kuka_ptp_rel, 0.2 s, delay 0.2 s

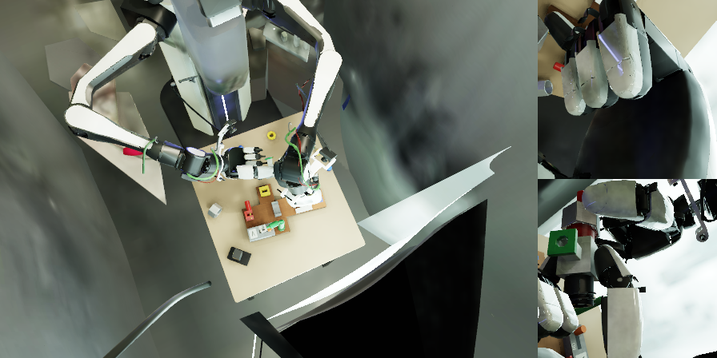R joints -17 -59 53 -150 42 -97, 400 21 174, 84 54 -11, 32 -32 89, 30, tips 43 101 66, 46 45 72, 22 75 5, 35 74 -9, 46 75 -28. L joints -8 -104 108 13 93 36, 417 71 189, -72 -37 -59, 59 13 -80, 53, tips 37 -113 75, 39 -35 77, 22 -73 14, 36 -74 -2, 51 -73 -16. Camera 766 -135 1452, -26 10 -96, 37 93 0

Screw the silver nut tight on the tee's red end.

R: PTP_REL {A1 0.01, A2 -0.03, A3 0.06, A4 -0.03, A5 0.01, A6 0.09}
R: GRIP(15.3)
L: PTP_REL {A1 -0.05, A2 0.18, A3 -0.46, A4 0.04, A5 0.03, A6 -0.14}
L: GRIP(23.6)
L: SET_thumb({thumb_x 1.0, thumb_y 5.7, thumb_z -1.1})
L: SET_index({index_x 0.1, index_y -5.0, index_z -1.3})
